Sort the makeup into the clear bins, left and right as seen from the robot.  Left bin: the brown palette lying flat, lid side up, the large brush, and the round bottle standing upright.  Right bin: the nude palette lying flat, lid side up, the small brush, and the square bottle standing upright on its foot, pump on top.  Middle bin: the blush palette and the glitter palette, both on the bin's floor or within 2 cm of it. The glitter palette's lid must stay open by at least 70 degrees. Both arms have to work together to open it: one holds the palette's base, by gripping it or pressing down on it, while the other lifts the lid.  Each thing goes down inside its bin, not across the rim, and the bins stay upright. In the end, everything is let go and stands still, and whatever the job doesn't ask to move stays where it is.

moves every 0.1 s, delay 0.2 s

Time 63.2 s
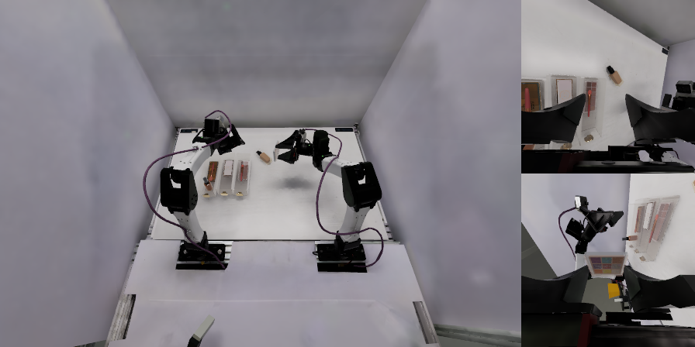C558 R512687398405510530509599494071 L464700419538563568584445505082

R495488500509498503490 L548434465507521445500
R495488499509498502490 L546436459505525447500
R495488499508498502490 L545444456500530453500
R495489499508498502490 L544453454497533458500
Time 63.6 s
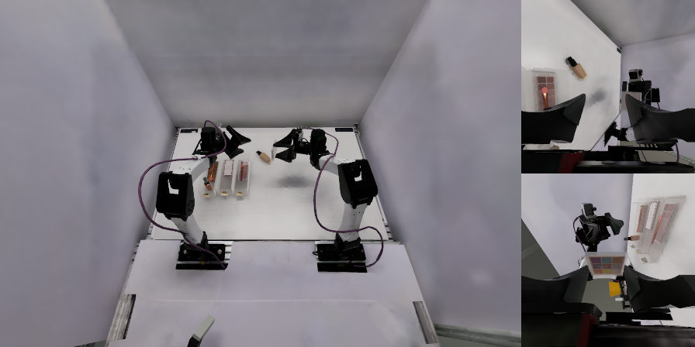C558 R510687400404508527507600493071 L477691412569531566541409500082

R496489499507498502490 L544473466495532469500
R497491500506499501490 L547493473492530478500
R499495501504500501490 L545506484494522488500
L540505495498515495500
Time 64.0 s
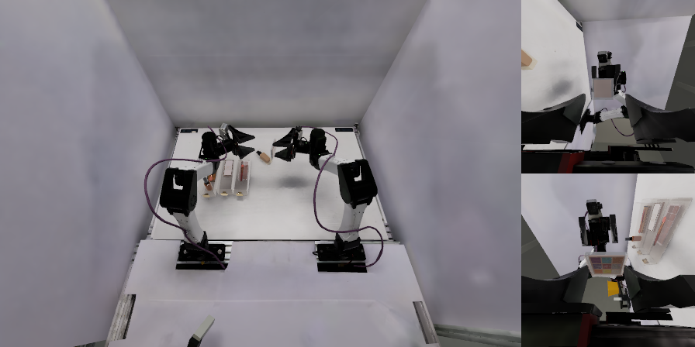C558 R509685400404506526505600498071 L488681405588502547503400500082

L530495501504509498500
R500503501 L523490502507506499500
R500503500 L514491500506504500500
R500503500 L510495498504503500500
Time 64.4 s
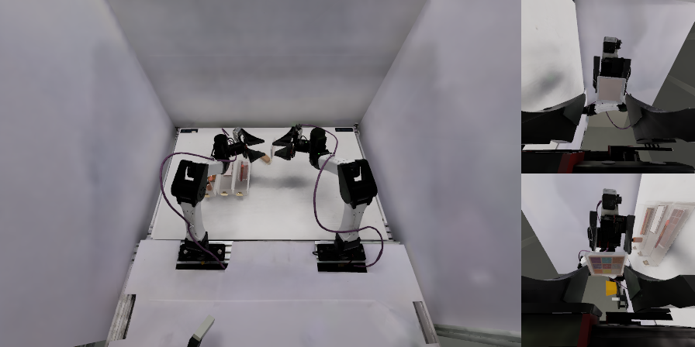C558 R509683400403504526504600502071 L498686405594500535497400507082

R500503500 L507496497504502500500
R500502500 L507496497503502500500
R500502500 L507496497503502500500
R500502500 L507496497503502500500
R500502500 L506496497503502500500
R500502500 L505497498503502500500
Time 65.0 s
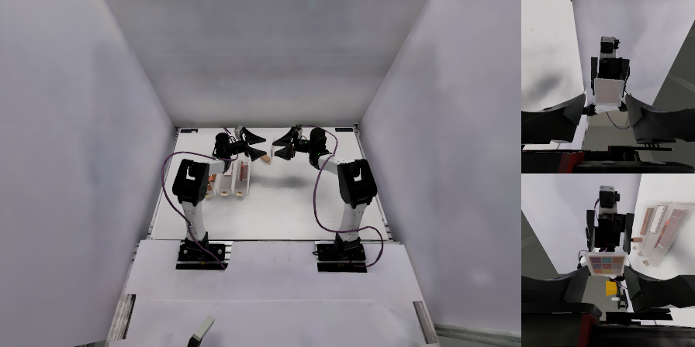C558 R509683400403504526504600502071 L500685405594499533497400506082

R500502500 L502499499
R500502500
R501502500
R501502500
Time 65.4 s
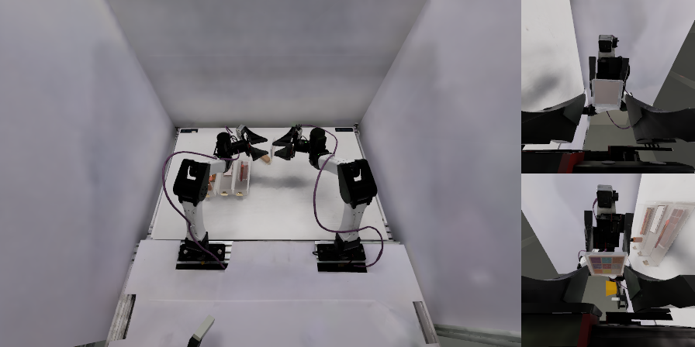C558 R509683400403504526504600502071 L502684405595498532497400504082

R501502500
R501502500
R501502500
R501502500
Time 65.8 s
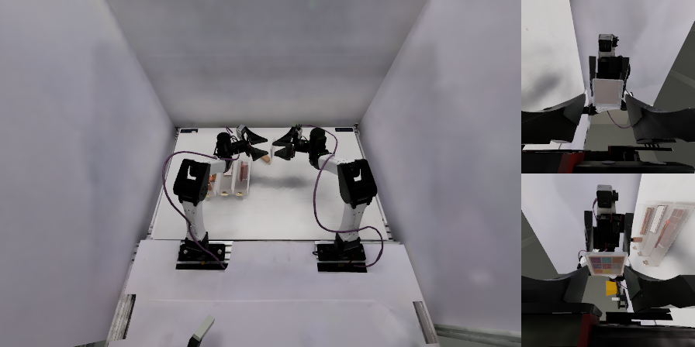C558 R509683400403504526504600502071 L502684404595498531497400503082

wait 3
L501500500
L503500501
L507499501501501500500
L511499502502502500500
L514498502502503500500
L514498502503503500500
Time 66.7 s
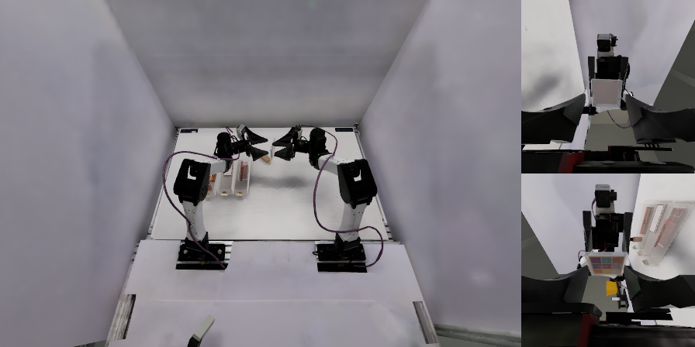C558 R509684400403504526505600501071 L502684404595498531497400503082

L513498502502502500500
L511499502502502500500
L509499502
L507500502
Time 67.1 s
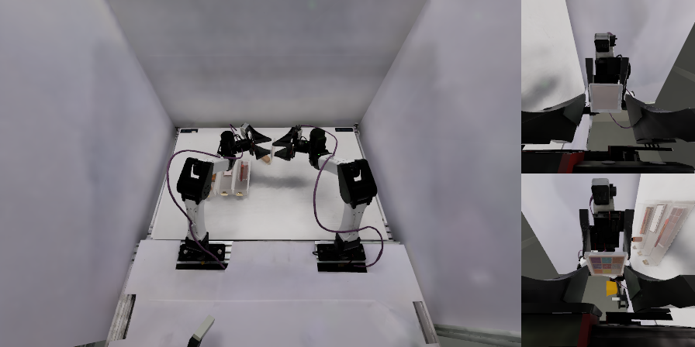C558 R509684400403504526505600501071 L506684405596497528496400500082

L504500502
L503500501
L502499501
hold
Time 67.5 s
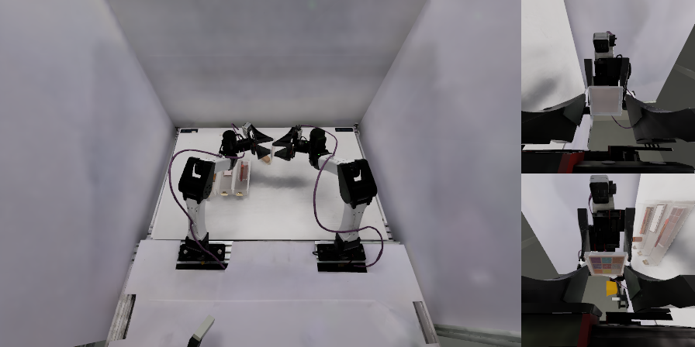C558 R509684400403504526505600501071 L508684405596496527496400499082

hold
hold
hold
hold
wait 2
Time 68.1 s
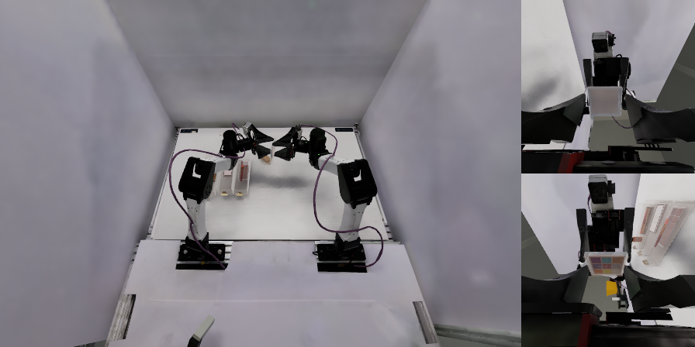C558 R509684400403504526505600501071 L509683405596496526496400498082

hold
hold
hold
hold
